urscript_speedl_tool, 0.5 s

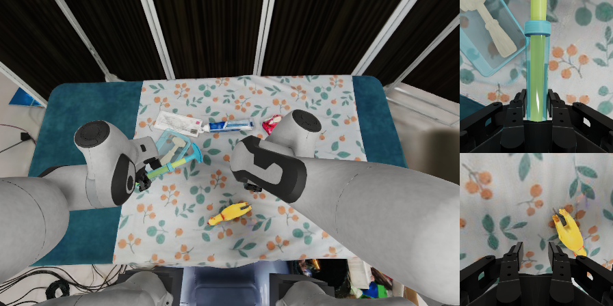R 68 765 212, -29 95 -14, -16 -19 -97, 34. L -269 773 224, 1 100 1, 45 1 -89, 26. Camera 869, 1 93 37, 100 -1 0

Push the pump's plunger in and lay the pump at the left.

speedl(in_tool([-0.010, 0.007, -0.003, -0.23, -0.20, 0.38]), a=5) # right
rq_move(153) # right
speedl(in_tool([-0.111, -0.091, 0.002, 0.00, 0.01, -0.49]), a=5) # left
rq_move(255) # left
